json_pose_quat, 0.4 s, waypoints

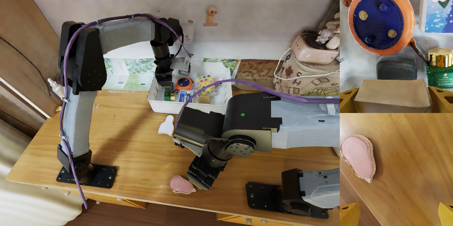R 45 -78 94, 2 15 -99, 88 -47 -6, 75. L 410 76 81, 14 -9 -99, -99 1 -14, 61. Camera -103 -35 543, 57 14 -81, 13 -99 -8
{"right": {"position": [0.045, -0.078, 0.094], "rotation": [0.061, -0.856, -0.511, -0.047], "gripper": 0.075}, "left": {"position": [0.410, 0.076, 0.081], "rotation": [0.019, -0.698, 0.712, -0.080], "gripper": 0.061}}

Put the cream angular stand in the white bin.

{"right": {"position": [0.018, -0.039, 0.082], "rotation": [0.052, -0.841, -0.534, -0.075], "gripper": 0.076}, "left": {"position": [0.418, 0.076, 0.054], "rotation": [0.008, -0.704, 0.705, -0.080], "gripper": 0.019}}
